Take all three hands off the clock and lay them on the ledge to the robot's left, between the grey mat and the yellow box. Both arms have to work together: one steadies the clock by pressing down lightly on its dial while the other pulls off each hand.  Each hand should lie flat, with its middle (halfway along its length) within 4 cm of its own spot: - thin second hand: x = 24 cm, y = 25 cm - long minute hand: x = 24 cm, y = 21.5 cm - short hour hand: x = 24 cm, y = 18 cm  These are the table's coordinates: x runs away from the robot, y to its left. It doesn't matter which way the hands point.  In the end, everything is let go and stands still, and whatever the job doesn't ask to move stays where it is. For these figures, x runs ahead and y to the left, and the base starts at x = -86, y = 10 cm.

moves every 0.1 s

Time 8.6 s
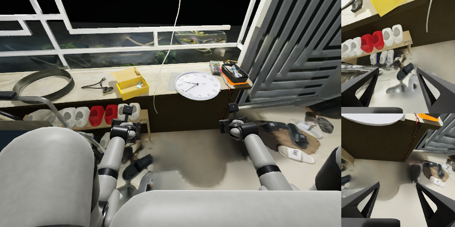C546 R588655382512568573598478503089e578600265 L450659380487568572598520498089e459602264

R494496493497499503460 L509497495499504500460
R488495483493498506460 L516493489497508500460
R481490475490496510460 L528490479495515500460
R478492466487495513460 L533489471493518501462
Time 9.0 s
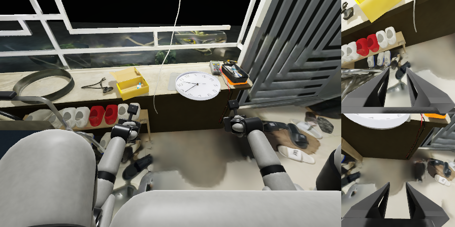C546 R582649377503574567599488509031e580601263 L459654376497570571597520484032e455602260

R477491462485495514461 L541487465492522501478
R477488463486495513476 L546485463491524501492
R475486465486495513500 L546483463491525502500
R475487464486495514500 L546482464492525502500
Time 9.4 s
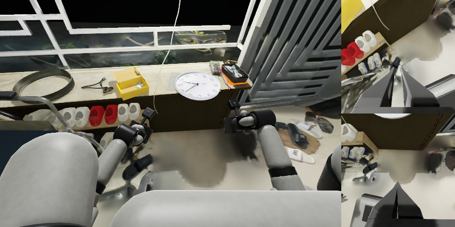C546 R572642364484584552598509516000e582601260 L479648361519578560585517450016e444598256

R476486465486496514500 L545480466492525502500
R476485465486496514500 L544477468493524502500
R474485466486495514500 L544477468493524501500
R472483467486495515500 L545477468492525501500
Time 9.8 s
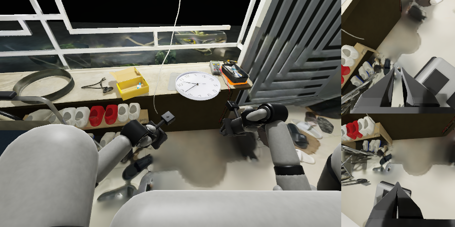C546 R561635351464586536593531519000e584600260 L500640346537583541562511422016e436589260

R479482465485495512500e524479498 L544477469492525502500
R481480464487493515500e520472494 L543475471494524502500
R489484476489498507500 L523481486497514502500
R493490484491500503500 L518481491498511502500
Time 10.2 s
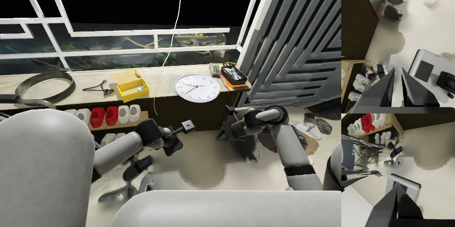C547 R549636345450584521586546521000e585599262 L509641337544587523539504408016e429584270

R489490483491499504500 L525481485496514502500
R491492486494499504500 L531479481495515500500
R497497492497500501500 L520481492498510500500
R499502495 L506490501500504501500
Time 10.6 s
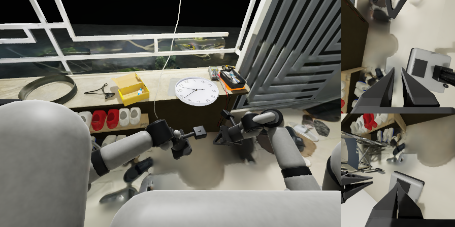C547 R548640338447583517585550519000e586600257 L521642327547588512524501403016e434583271

R499504495
R499504496 L497501500
R499504495 L497502500
R499503496 L497502500
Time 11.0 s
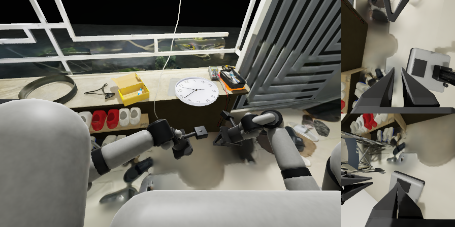C547 R548641337447583516585550518000e585600257 L521642327547588511523500403016e434582271

R499501498 L497501500
hold
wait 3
B505501499
B510501498
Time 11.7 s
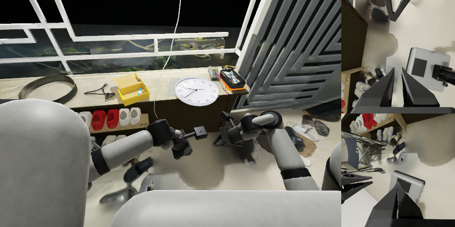C547 R548642336447583516584550518000e585601257 L521643327546588511523500403016e434582271

B515502497
B518502496
B519502496
B519503496
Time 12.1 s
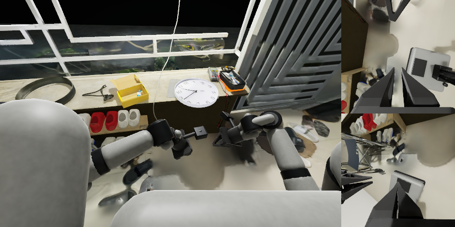C546 R547645342447583515584550519000e585604262 L520646332546588511524500403016e434585275

B519503495
B519503495
B519503495
B519503495
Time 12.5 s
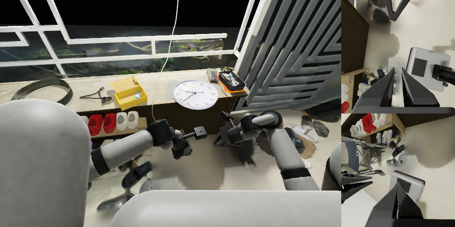C547 R551646340447583516584550519000e588605260 L523647330546588511524500403016e437586274

B519503496
B519503496
B519502496
B519502495
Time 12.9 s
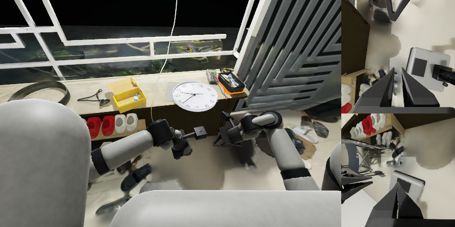C546 R549641342447583516584550518000e586600263 L522642333546588511523500403016e435582277

B519502495
B519503495
B519503495
B519503496
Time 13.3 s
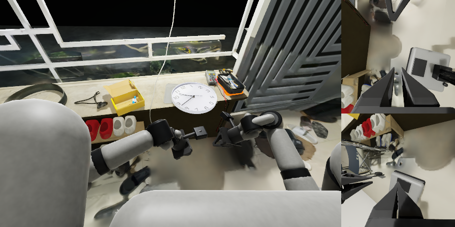C546 R545640338447583516584550519000e583599258 L518641328546588511524500403016e431580272

B519503496
B519503496
B519503495
B519503495
